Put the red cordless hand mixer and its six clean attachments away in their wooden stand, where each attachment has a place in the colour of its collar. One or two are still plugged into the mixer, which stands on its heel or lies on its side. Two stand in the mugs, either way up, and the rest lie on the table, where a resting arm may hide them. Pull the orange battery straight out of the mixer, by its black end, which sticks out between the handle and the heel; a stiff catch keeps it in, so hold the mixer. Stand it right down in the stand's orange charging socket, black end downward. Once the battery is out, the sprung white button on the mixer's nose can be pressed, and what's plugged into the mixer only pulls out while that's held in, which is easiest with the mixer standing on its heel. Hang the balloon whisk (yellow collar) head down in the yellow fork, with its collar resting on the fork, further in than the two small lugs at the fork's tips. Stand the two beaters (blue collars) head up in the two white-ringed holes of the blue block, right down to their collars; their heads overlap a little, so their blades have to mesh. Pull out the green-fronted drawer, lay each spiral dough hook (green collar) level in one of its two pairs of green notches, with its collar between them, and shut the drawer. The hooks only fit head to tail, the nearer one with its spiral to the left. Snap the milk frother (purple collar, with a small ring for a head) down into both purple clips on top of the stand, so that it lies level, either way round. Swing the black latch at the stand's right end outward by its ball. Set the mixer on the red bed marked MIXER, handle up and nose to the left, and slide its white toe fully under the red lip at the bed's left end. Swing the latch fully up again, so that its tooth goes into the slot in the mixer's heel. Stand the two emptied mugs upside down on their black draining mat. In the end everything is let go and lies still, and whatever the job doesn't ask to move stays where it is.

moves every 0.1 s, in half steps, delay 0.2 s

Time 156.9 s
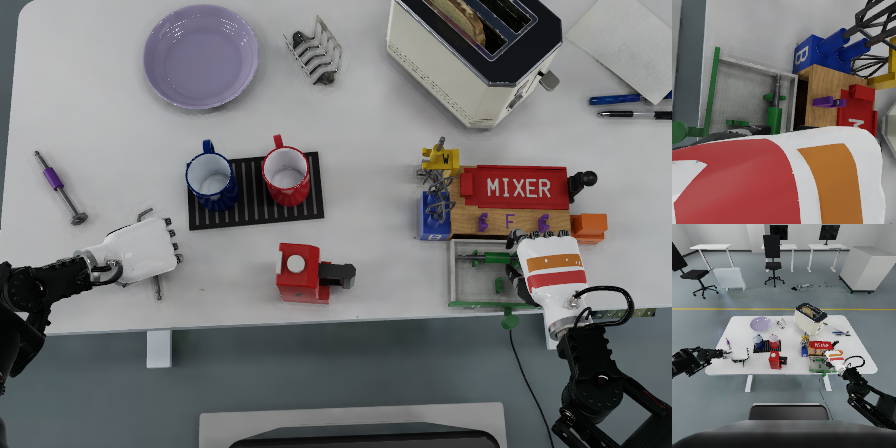C575 R565752304457583536492457590023e615699210 L428770302504598481585506552017e408676244

L498502496
L498502496
L498502496
L500474496
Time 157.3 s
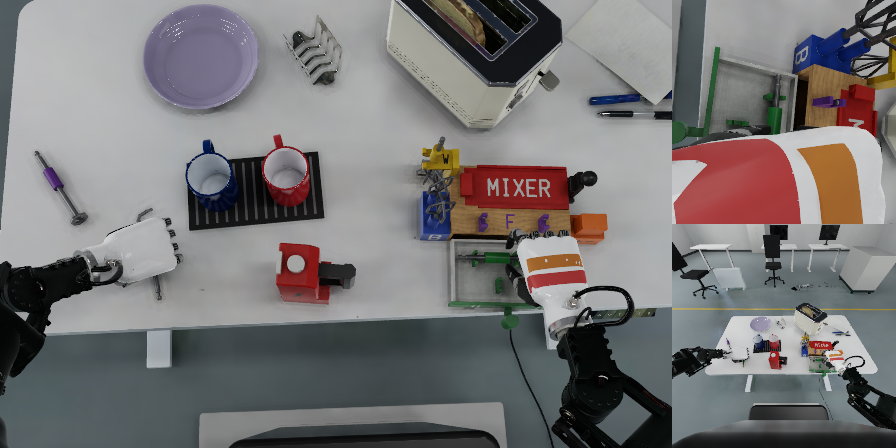C575 R565752304457583536492457590023e615699210 L428770302504598481585507552017e407674244

L500444496
L512424505504490492490
L522424499505480486490
L518452499503486488490
Re492508492 L522464497503482486490
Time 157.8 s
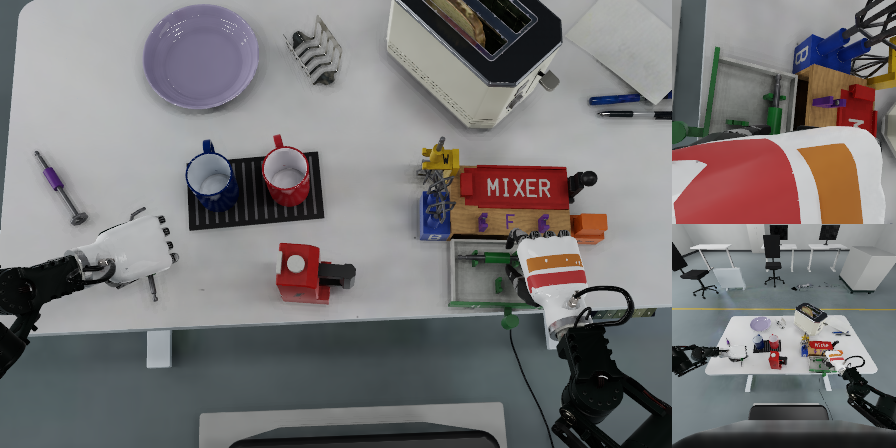C575 R565752304457583536492457590023e615699210 L430759299509598480581505558017e402667240

Re491508489 L532464492503472482490
L537460486501468478490
L539460484499468478490
R497478490504492500505 L537458484499470478490
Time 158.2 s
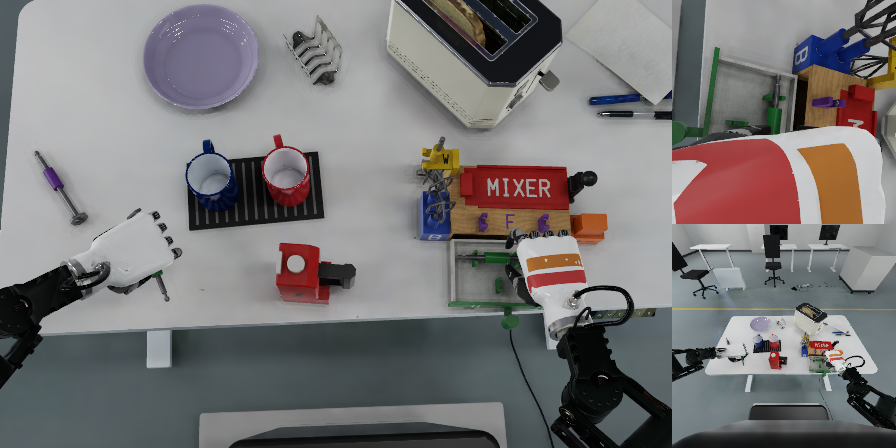C575 R565752304457583535492457590023e615699208 L435752297524596484569495572017e397662234

R491456480508484500505 L537458484497470478490e484490463
R489448475512480501500 L537458486495470478490e486492465
R489450475512478501500 L539458486493470478490
R491452476510478501500 L537458486491470478490
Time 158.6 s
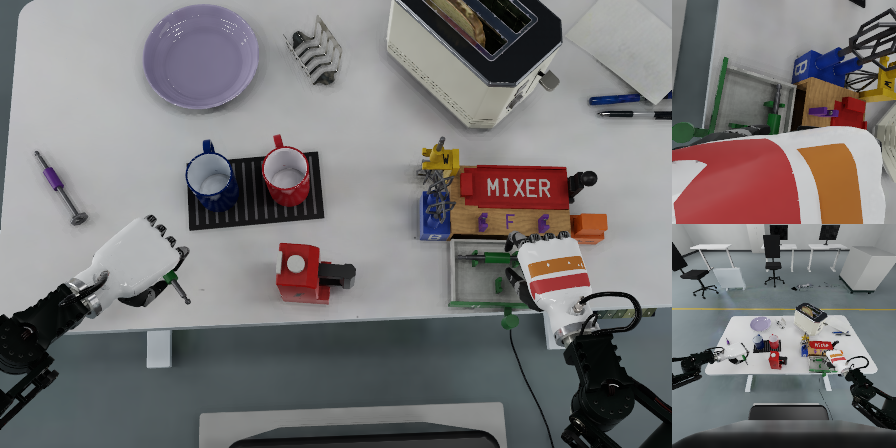C575 R564746301454581535485454587024e618696207 L442745293539591488552489585017e394659228

R491450476510480501500 L539458488491470478490
R489452475510480499500 L539460488489472477490
R487452477510478499500 L541458488487474477490
R489452477512478499500 L539458490487474477490
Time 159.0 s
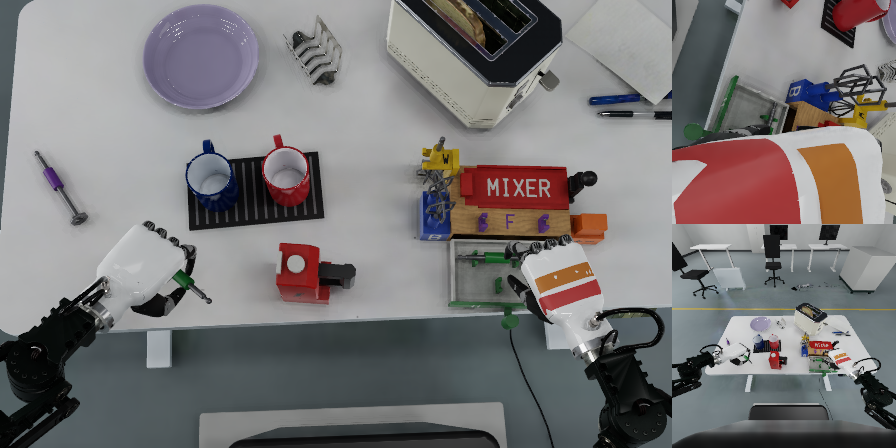C575 R561736296448578534473447580024e624688204 L450737290556583492529489595017e392657224

R489452477512480499500 L540458492487476477490
R487454477510480497500e524448507 L540460492483478477490
R485454479510478497500e521446511 L540460494483478475490
R483456481510476497500 L540458498483480477490
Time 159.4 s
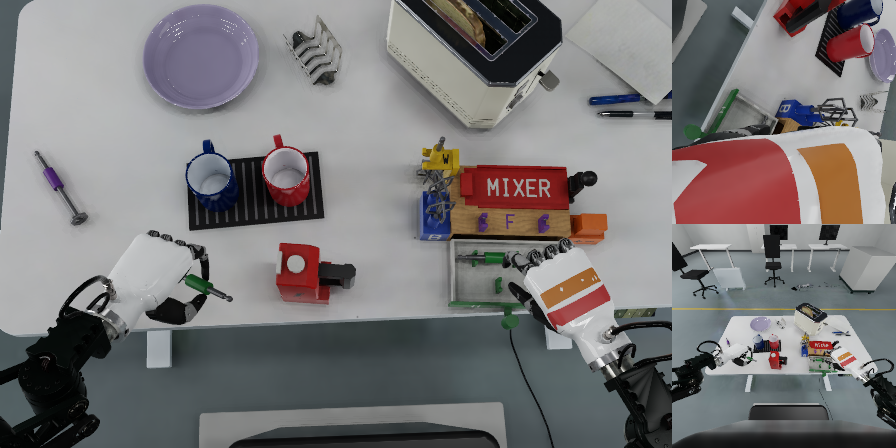C575 R558726291443576532461441571024e629679203 L458730287570571495509498600017e391655222

R485456483510478497500 L540460496481482477490
R485458483510480497500 L544460498481484475490
R485460483510478497500 L544462500479484475490
R483462483510478495500 L544462502477486477490
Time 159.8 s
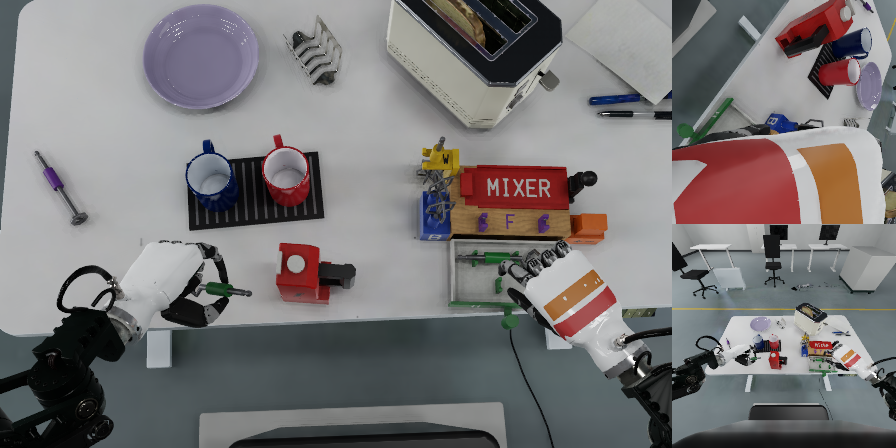C575 R554715287439574527448436558024e633668205 L467723285584555496493517598017e392655223

R483462485510478495500 L544462502477488477490
R481462487510478495500 L546462504479490475490
R480464491512478493500 L544466504477492475490
R478466491512478495500 L542468508475494475490
